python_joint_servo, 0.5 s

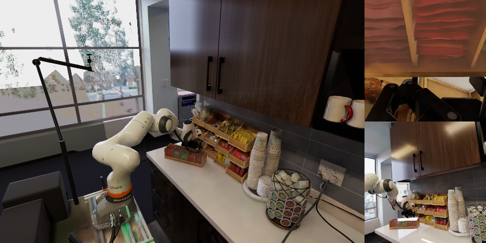R joints 33 65 -5 -70 9 160 -9, 736 411 77, 37 20 -91, -53 84 -3, 80. Camera -129 -869 929, 46 81 -36, 87 -50 0
arm.servo_j([0.571, 1.131, -0.080, -1.223, 0.155, 2.800, -0.165])
arm.gripper.move(0.080)

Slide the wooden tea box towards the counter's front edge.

arm.servo_j([0.647, 0.902, -0.157, -1.606, 0.234, 2.813, 0.036])
arm.gripper.move(0.079)
